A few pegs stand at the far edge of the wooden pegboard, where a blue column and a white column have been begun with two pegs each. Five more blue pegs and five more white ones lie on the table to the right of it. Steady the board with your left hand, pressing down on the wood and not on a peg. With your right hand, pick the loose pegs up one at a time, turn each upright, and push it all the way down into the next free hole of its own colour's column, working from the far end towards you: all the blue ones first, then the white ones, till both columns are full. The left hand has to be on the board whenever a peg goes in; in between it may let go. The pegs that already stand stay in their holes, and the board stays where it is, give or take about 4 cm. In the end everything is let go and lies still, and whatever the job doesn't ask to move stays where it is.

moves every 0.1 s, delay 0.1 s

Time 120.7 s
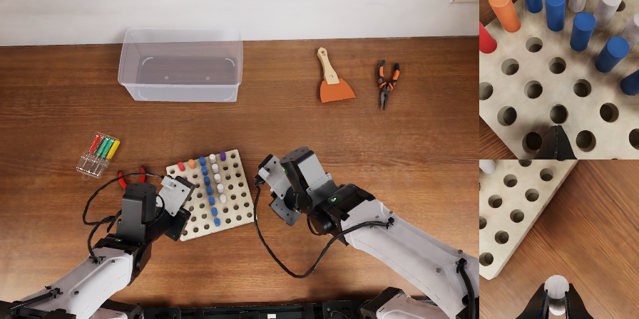C569 R519685295463586535563496577012 L469692295535577553584500445000

R449499476512488528490 L496510492496500502500
R454508481508489524490 L496509492496500502500
R460519482504489519490 L496509492496500502500
R470523481500491513490 L496509492496499502500
R476520480499493509490 L496509492496499502500
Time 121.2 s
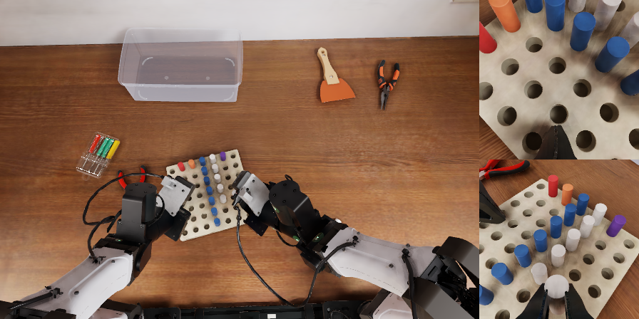C569 R496684295431555547554496584012 L469692295535577553584500445000

R484513482497495505490 L496510492496500502500
R490509485496496503490 L496510492496499502500
R496502489497498502490 L496509492496499502500
R497499490498498502490 L496509492496500502500
R497498490498498502490 L496510492496500502500
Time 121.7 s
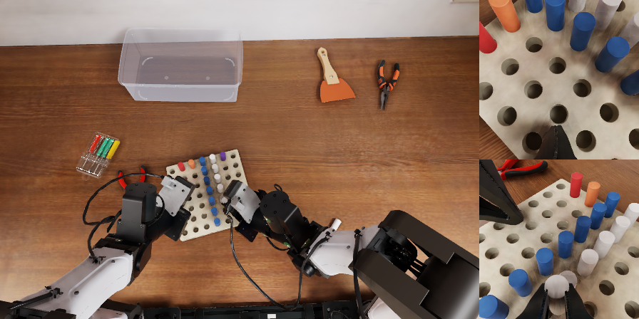C569 R491688292426552544550499586012 L469692295535577553584500445000

R498498491498498502490 L496510492496499502500
R499498492498498502490 L496509492496499502500
R499498492498498502490 L496509492496500502500
R499498492 L496510492496500502500
R498497494 L496509492496499502500
